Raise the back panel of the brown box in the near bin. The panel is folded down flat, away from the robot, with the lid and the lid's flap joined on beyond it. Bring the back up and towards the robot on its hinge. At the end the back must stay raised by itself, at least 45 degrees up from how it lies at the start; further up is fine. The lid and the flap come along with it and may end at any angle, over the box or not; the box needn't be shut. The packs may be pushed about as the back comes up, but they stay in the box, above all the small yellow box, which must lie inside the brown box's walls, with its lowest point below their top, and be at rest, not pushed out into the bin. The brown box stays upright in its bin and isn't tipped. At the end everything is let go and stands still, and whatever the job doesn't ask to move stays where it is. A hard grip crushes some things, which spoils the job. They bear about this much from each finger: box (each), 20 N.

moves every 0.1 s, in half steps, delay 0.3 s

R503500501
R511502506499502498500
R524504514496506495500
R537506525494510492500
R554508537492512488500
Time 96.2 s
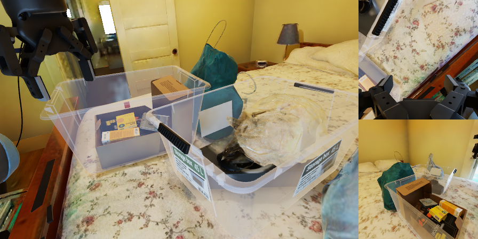C528 R451525331502600501460501408085

R567512551491516484500
R579514570491520480500
R589516587493524475500
R594520609494528472500
R598522632498530466500
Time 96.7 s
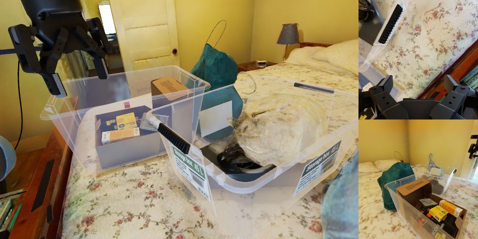C528 R457526335507600498455501411085

R595524655502532464500
R588526678506534460500
R575528699512534458500
R561532716518534457500
R542534731524534456500
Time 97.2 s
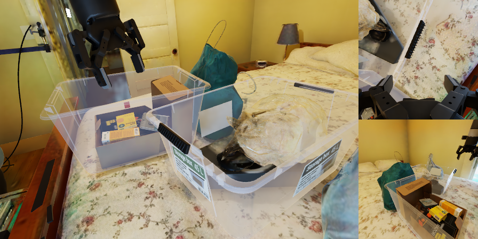C528 R471528351521597493443507418085

R521536740531534458500
R501536747537534460500
R478538746543532463500
R457538742546530466500
R439538733550528469500
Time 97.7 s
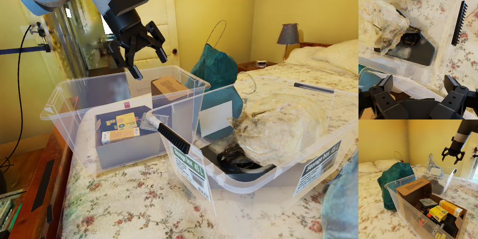C528 R480532380540592495434525429085

R425536720550526474500
R417536701549522478500
R411534680547520483500
R412532657543516488500
R418528631537514490500
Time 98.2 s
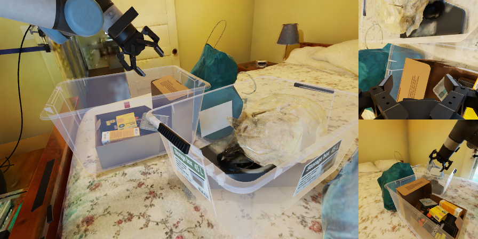C528 R475538419558581509431554452085

R432522603530510493500
R447518572522508495500
R466512546514504498500
R481510526508502499500
R490506513
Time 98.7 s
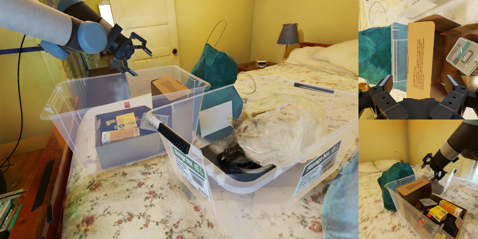C528 R463541442565574521432568471085

R494506507
R497506503
R498506501
R498506501
R499504498
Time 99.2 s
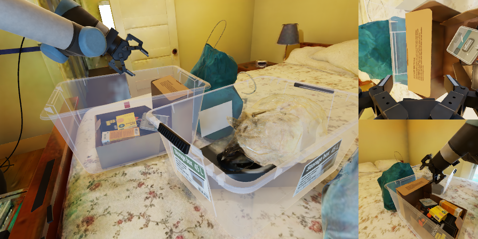C528 R459542446566572524433570475085

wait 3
R505512502
R512522503498498501500
R518530505
R523536507498494501500
R526540508498494501500
R523536507500494500500
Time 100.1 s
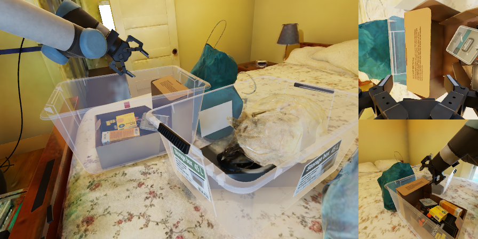C528 R459543446566572523433570475085

R526536508
R526536510
R529536511
R532536512
R534536513
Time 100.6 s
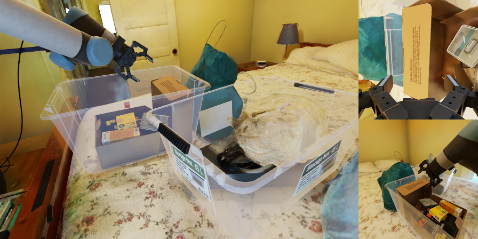C528 R463549448565572525433569473085

R534534513
R535532515
R532528512
R532526514
R532526514
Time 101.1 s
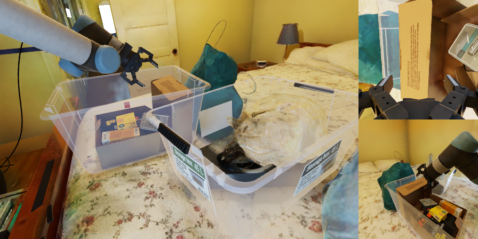C528 R467555449565572525433569472085

R532528514
R535530515
R535530515
R535532515
R535532515
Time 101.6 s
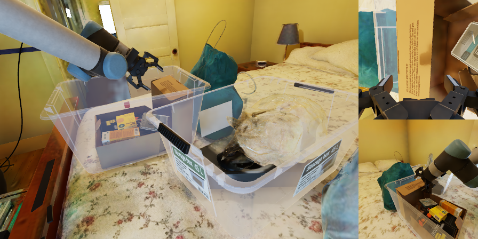C528 R471560451565572525433569472085

R530526513
R532524514
R532522514
R530518513
R532512514
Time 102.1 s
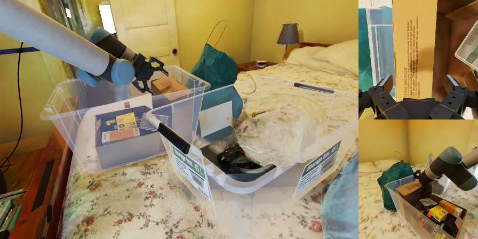C528 R476565453565572525433569472085

R532504514
R527480512
R522460510
R517438508
R511422506
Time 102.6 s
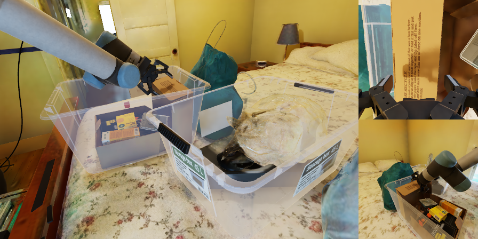C528 R480568454565572525433569472085

R511418506498500505487
R511418504496500511487
R516424506492500521473
R521430508490500531473
R529444511487500539469
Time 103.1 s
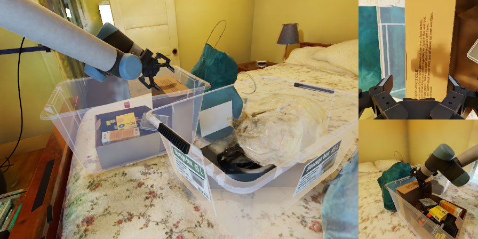C528 R482561455564573524433568472085

R534454513484500542472
R529464511488500536482
R531482510485502540472
R531496510483502545482
R532508512481502550486
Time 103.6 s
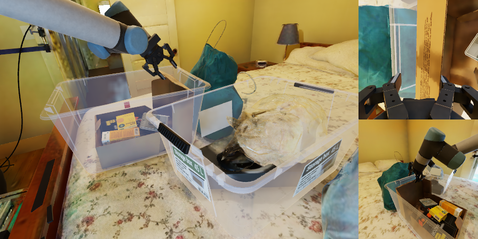C528 R486553457551584519423555468053

R534516513479502555486
R526514510483502545500
R520512506483500545500
R515510504483500545500
R510508502483500545478
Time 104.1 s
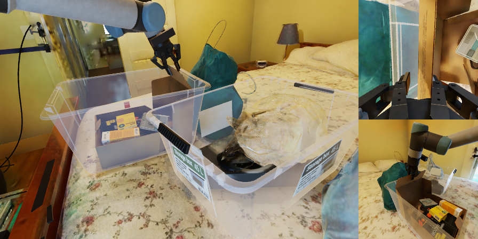C528 R490554459530595510412532464030

R504504500484500547478
R497500497484502542478
R489498494485502540490
R481494491488502532489
R473490488492500526500
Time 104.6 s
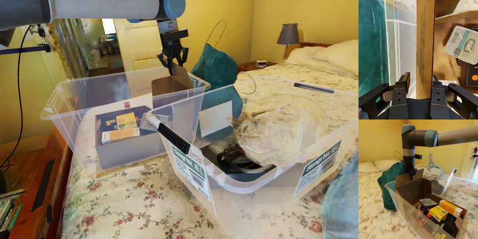C528 R492556459507600501408507462024

R468486486493500518500
R464482483495500513500
R467482484498500510500
R465478485499500507500
R462474484
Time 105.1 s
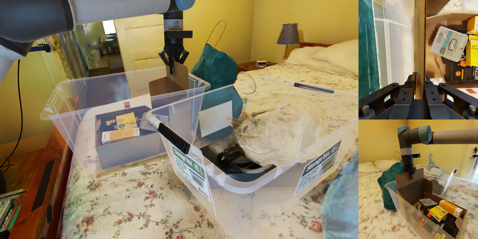C528 R489555458491599494408489463008

R459472486
R458472484
R455470483
R461474487
R460474485
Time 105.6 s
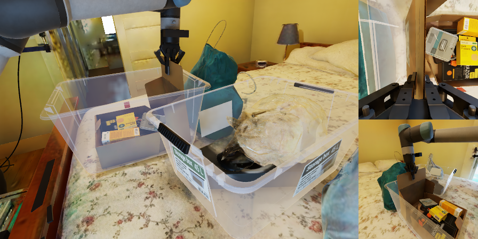C528 R484553456487599493408485463008

R460476485
R458476484
R455476483
R453476484
R453478484
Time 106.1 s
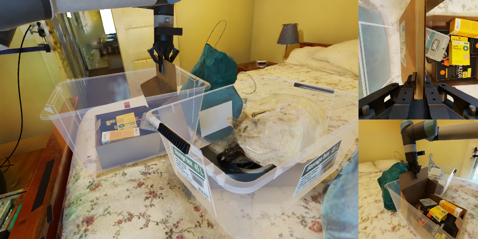C528 R478551453487599493408485463008

R453478484
R458478484
R458480484
R456482485
R455482483
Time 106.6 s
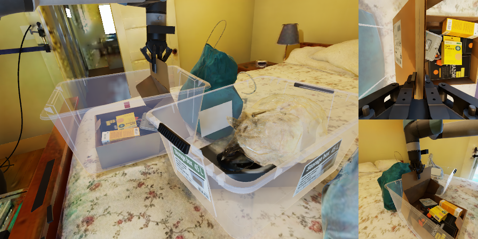C528 R471549451487599493408485463008

R453484484
R452484482
R452484482
R452484482
R461486487
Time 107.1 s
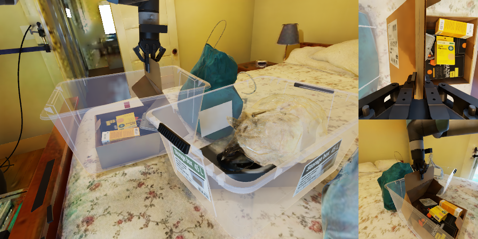C528 R465547448487599493408485463008

R461488487
R460490485503500497500
R458490484
R455490483
R454490481502500495500
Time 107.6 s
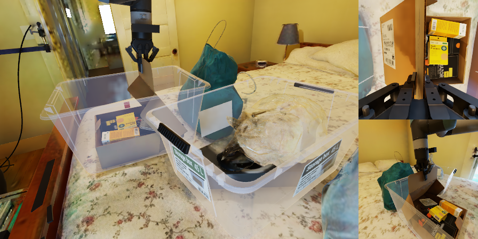C528 R459546446487599493408485463008

R452492482502500495500
R452492482504500494500
R462492484
R462494484504500494500
R462496484504500494500
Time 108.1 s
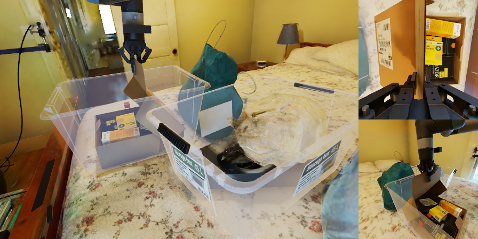C528 R452546443488599494408487463008

R460498483503500492500
R457498482503500492500
R455498483505500491500
R454500481505500491500
R454500481505500491500
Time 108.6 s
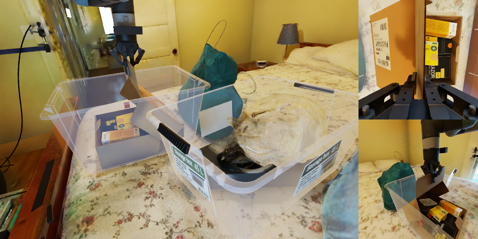C528 R446547441491599495408490463008

R462498484503500492500
R462500484505500491500
R462500484504500489500
R460502485506500489500
R458504484505500487500
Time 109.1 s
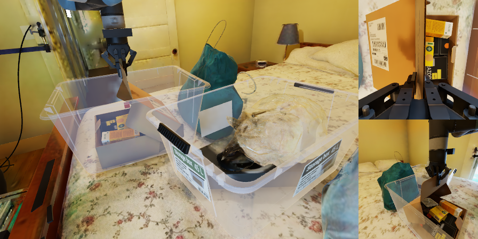C528 R440548438495600497407494463008

R457504482505500487500
R455504483505500487500
R460504483506500489500
R460506483508500488500
R460508483507500486500
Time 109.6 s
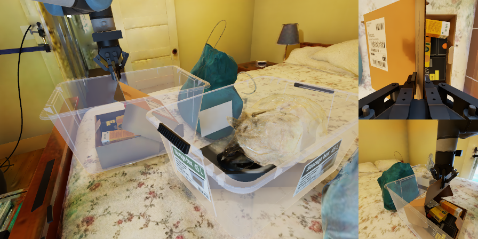C528 R434549436501600498407500463008

R460508483509500485500
R458510484508500483500
R460510483506500484500
R462508484506500484500
R465508485507500486500
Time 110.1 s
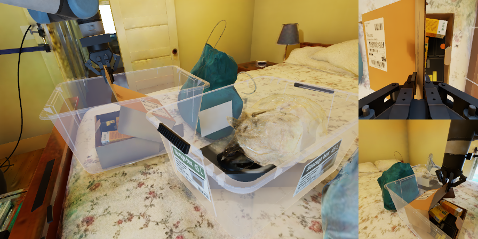C528 R428551433507600501408507463008

R468506488506500489500
R473506488506500489500
R475506489504500489500
R478504490505500491500
R479504492505500491500
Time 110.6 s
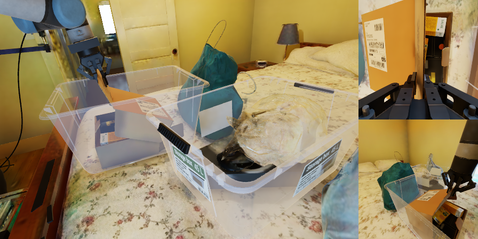C528 R422553431515599504408515463008

R482504493505500491500
R484502494504500494500
R484502494504500494500
R487502495504500494500
R487500495502500495500
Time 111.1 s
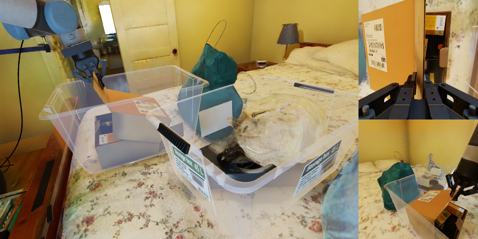C528 R419555430519598506409520463008

R489500494
R489500496502500495500
R491498495
R492498497
R492498497
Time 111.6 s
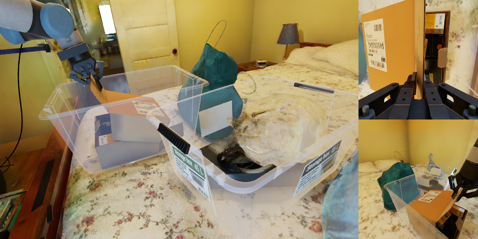C528 R417556429522597507410523463008

R492498497503500497500
R492498497
R492498497
R492498497503500497500
R492498497
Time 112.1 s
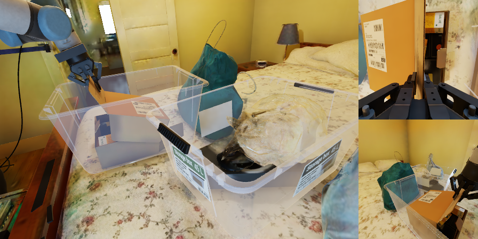C528 R416557428523597507410524464008

R492498497
R492498497503500497500
R495496498
R495496498
R497494499
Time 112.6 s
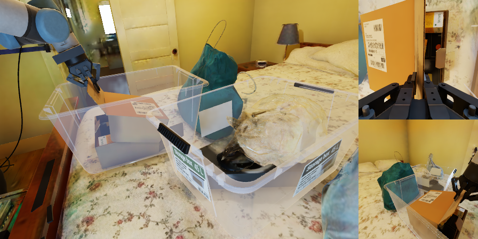C528 R415557428524597508410526464008

R497494499
R500494500
R500496500
hold
hold
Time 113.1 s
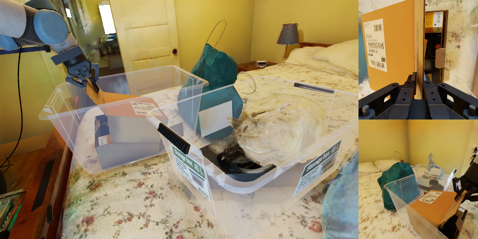C528 R414557428525596509411527464008

hold
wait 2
R500500500500500500518
R500498500500500500518
R497492499500500500535
R497486499500500500535
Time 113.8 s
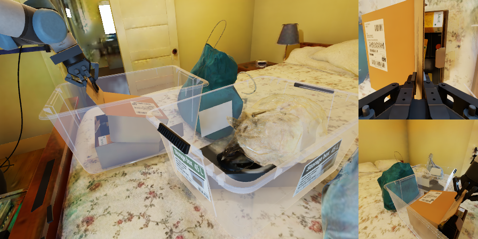C528 R414557428526596509411527464008

R492472497500500500540
R490460498500500500534
R485440496500500500540
R480422494500500500534
R477406493500500500531
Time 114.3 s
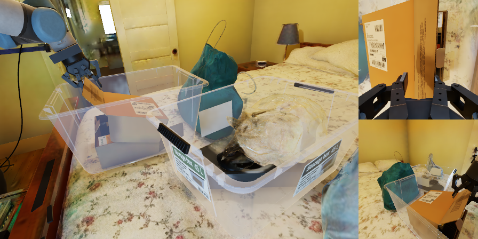C528 R414556427525596509411527464040

R474396492502500499526
R475402494501500497515
R477412493501500497508
R485436496
R490458498
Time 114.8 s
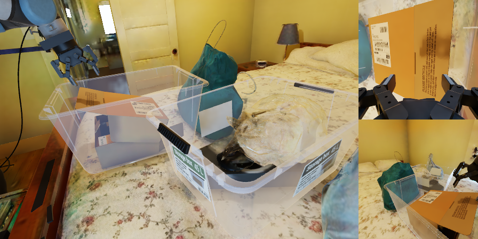C528 R411546427525596509411527464076

R495474498
R497486499
R498490501
R498494501
hold
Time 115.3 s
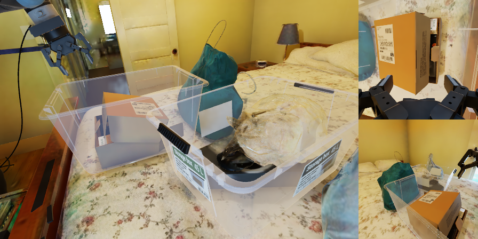C528 R409536426526596509411528464085

hold
hold
hold
hold
hold
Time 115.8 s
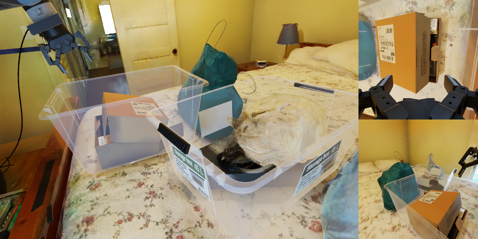C528 R408535426526596509411528464085

hold
hold
hold
hold
hold
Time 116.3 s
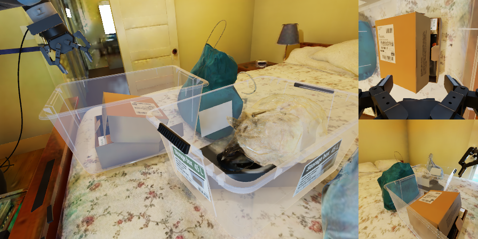C528 R408535426526596509411528464085

hold
hold
hold
hold
hold
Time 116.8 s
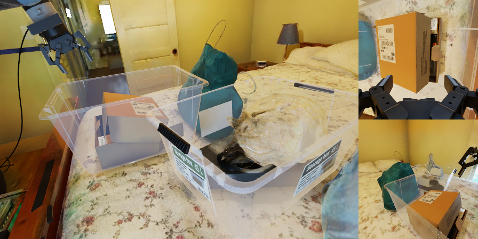C528 R408535426526596509411528464085

done
